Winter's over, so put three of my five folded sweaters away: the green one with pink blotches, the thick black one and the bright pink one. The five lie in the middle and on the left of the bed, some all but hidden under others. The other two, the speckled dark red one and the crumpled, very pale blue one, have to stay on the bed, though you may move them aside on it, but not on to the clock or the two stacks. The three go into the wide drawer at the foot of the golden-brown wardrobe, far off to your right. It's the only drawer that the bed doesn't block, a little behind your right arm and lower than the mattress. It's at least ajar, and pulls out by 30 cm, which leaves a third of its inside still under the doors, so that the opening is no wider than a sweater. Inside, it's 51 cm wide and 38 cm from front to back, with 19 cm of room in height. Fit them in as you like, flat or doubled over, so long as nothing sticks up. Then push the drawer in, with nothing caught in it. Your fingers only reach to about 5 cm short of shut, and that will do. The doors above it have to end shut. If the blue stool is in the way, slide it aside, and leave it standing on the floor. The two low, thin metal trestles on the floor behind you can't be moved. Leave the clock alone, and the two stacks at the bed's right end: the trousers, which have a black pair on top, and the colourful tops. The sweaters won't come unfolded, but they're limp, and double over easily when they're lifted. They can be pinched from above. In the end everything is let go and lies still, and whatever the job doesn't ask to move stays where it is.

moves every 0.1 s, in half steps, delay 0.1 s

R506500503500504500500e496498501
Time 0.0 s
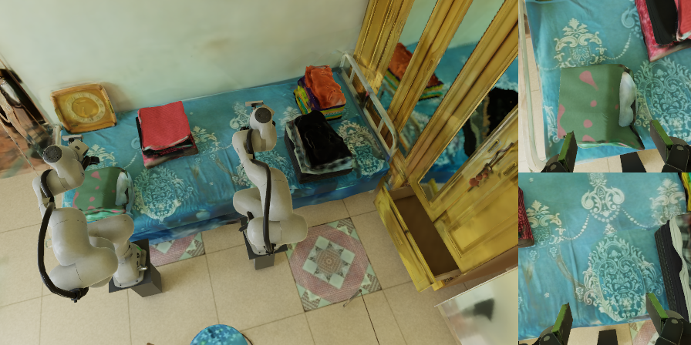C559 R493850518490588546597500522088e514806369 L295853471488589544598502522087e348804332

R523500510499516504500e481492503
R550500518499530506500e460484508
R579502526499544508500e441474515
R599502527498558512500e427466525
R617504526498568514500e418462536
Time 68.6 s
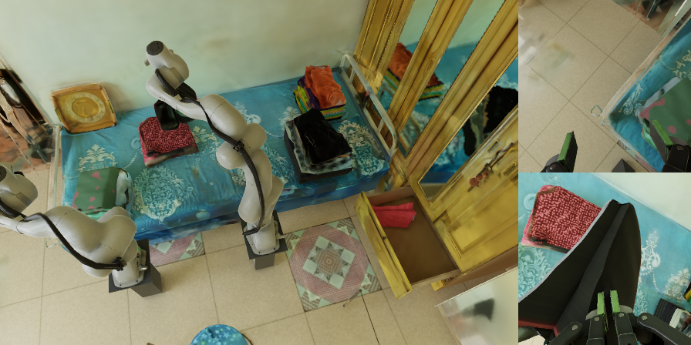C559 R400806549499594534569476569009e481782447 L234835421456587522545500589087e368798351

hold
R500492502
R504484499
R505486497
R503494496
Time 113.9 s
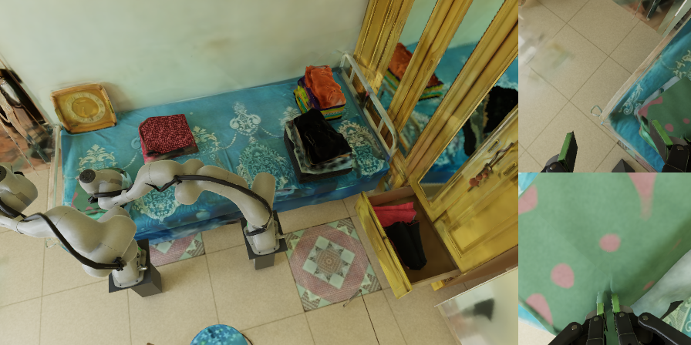C559 R290922463479596518566500575010e422841442 L234835421456587522545500589087e368798351

R503508496
R503508496
R503508496
R503508496
R503508496
R503508496
R503508496
R503508496
R503508496
R503508496
R503508496
R503508496
R503508496
R503508496
R503508496
R503508496
R501486496499500504490
R501466496498500510490
R502448498498502514490
R505442505498502514491
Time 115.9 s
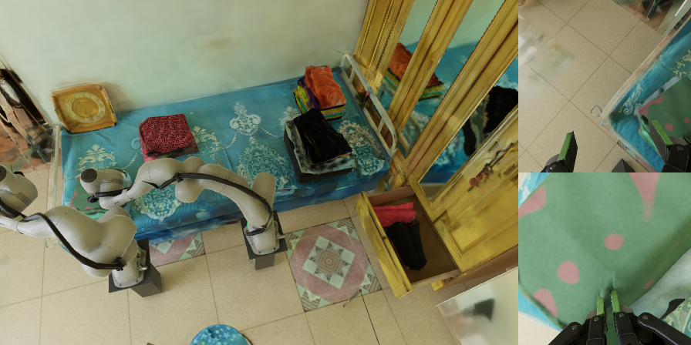C559 R289918462474595518566504575010e424836442 L234835421456587522545500589087e368798351

R503438505500500512491
R502428500500500510491
R504404499
R506388499
R510382500
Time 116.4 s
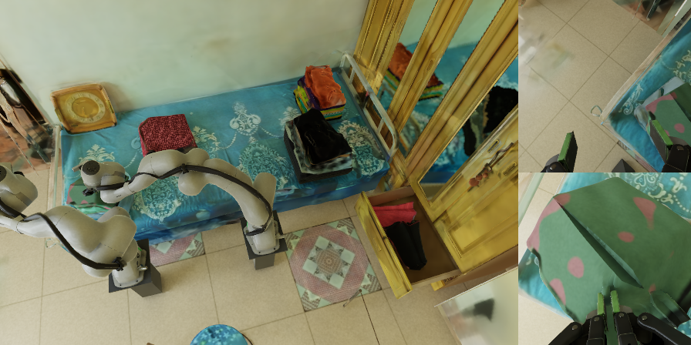C559 R289899463466592518566510574009e429822443 L234835421456587522545500589087e368798351

R508382499
R519388511
R530390519500502498491
R550398530501504494491
R560408533503506492491
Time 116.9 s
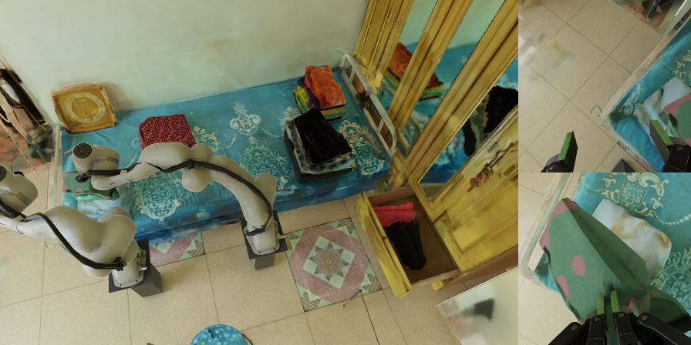C559 R294870465468593518567509574009e435812443 L234835421456587522545500589087e368798351

R573422541503506490492
R578430546503508490492
R586434548502508490492
R584434547503508492492
R586436548503508492492
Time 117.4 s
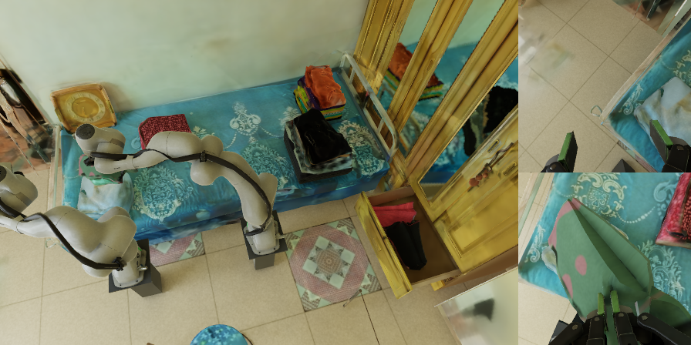C559 R313851477477595523572501569009e447800443 L234835421456587522545500589087e368798351

R583436549503508490492
R583436549502508490492
R583436549503508490492
R584436547503506490492
R584436547503506490492
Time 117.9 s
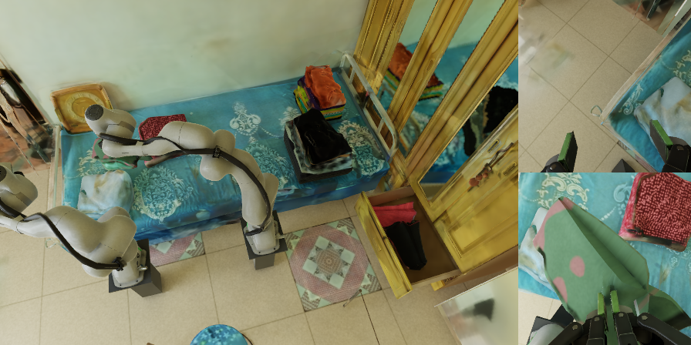C559 R334836490487595527577493563009e458791443 L234835421456587522545500589087e368798351

R583434549503508490492
R583434549503508490492
R584434547503508490492
R583434549503508490492
R583434549503508490492
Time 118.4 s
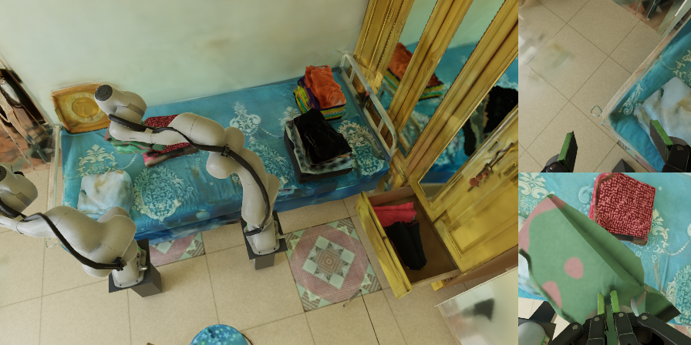C559 R356820502497595530581484557009e466787443 L234835421456587522545500589087e368798351

R584434547503508490492
R583434549503508490492
R583434549503508490492
R548460528503504494492
R513486506
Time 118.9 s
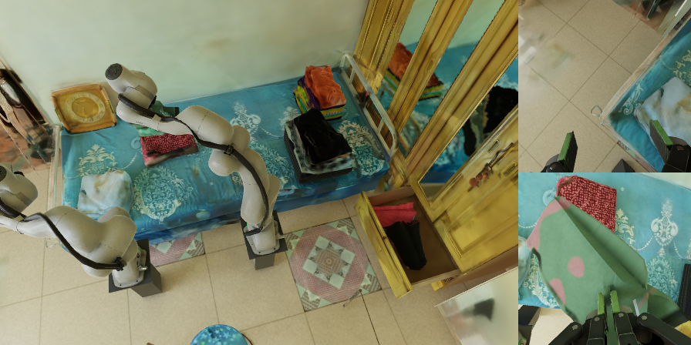C559 R376804515507594533583476550009e469786445 L234835421456587522545500589087e368798351

R497502495
R502496500
R504492503
R504492501
R504496501
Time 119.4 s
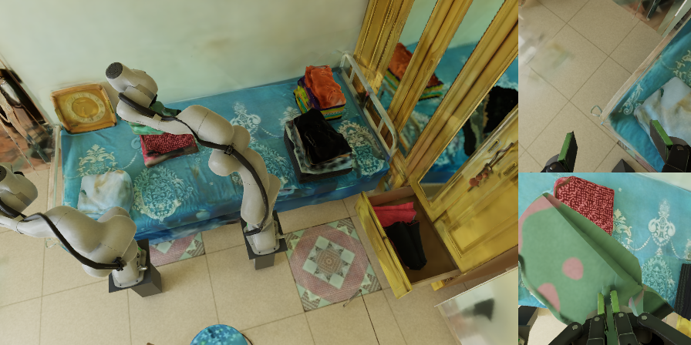C559 R377804515508594533583475550009e469786445 L234835421456587522545500589087e368798351

hold
hold
hold
hold
hold
